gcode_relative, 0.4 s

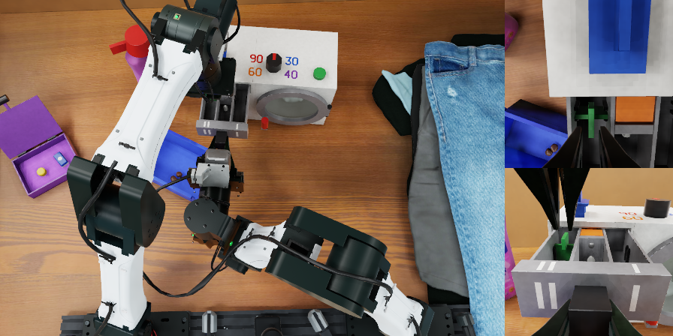R 342 82 140, 99 -11 -1, -11 -99 1, 20. L 433 101 176, 20 -1 -98, -11 -99 -2, 12. Camera 28 28 894, 33 -1 -95, -2 -100 0

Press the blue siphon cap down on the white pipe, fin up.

T1 G91 G1 X0.0 Y0.0 Z0.0 A0.0 B0.0 C0.0 S0.0
T2 G91 G1 X24.9 Y-7.1 Z39.1 A-1.2 B-8.0 C0.1 S10.8
